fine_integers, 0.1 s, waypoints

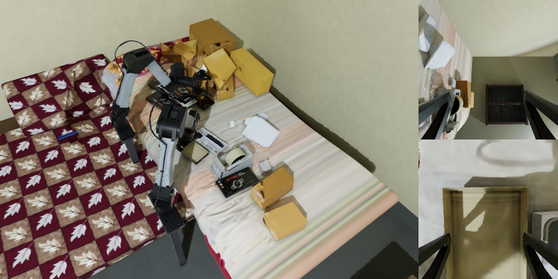R 262 49 46, -5 32 -95, 97 25 3, 96. L 492 176 265, 67 -74 -2, 2 -1 100, 98. Camera -81 -777 1150, 33 55 -77, 86 -52 0
26153,4851,4602,-17570,-22844,-3340,9597,49205,17568,26547,15086,5863,5631,9779

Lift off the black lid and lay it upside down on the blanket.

25713,4539,3507,-17528,-23013,-3223,9322,49134,17553,26572,15090,5845,5587,9820
